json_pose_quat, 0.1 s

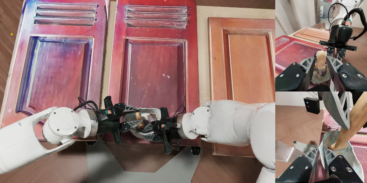R 294 8 126, -14 70 -71, 98 18 -1, 8. L 335 47 204, 30 -78 -55, -92 -39 6, 27. Camera 176 27 1001, 29 3 -96, 11 -99 0
{"right": {"position": [0.294, 0.008, 0.126], "rotation": [0.298, -0.592, -0.709, -0.242], "gripper": 0.008}, "left": {"position": [0.335, 0.047, 0.204], "rotation": [0.283, 0.740, -0.474, 0.384], "gripper": 0.027}}

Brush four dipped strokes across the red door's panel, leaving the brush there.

{"right": {"rotation": [0.297, -0.592, -0.709, -0.242], "gripper": 0.004}, "left": {"position": [0.334, 0.046, 0.180], "rotation": [0.283, 0.742, -0.474, 0.380], "gripper": 0.000}}
